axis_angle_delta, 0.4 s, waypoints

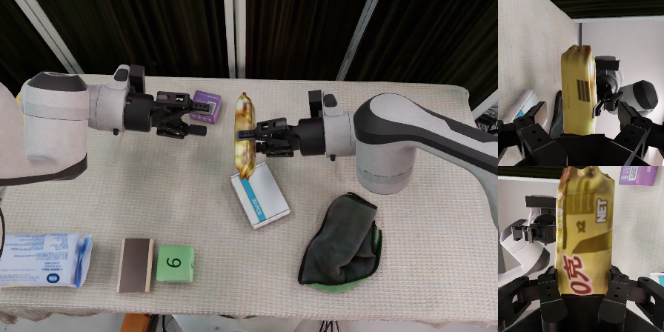R 525 23 153, -8 97 -23, 1 -23 -97, 51. L 554 111 174, 6 -98 -21, 3 -21 98, 85. Camera 204 0 843, 36 2 -93, 9 -100 1

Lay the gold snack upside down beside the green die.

right position: 0.1 0.8 0.8; rotation: 1.00 0.05 -0.06 6.2; gripper: 1.1
left position: 0.3 -0.6 -0.4; rotation: -0.99 -0.11 0.10 5.7
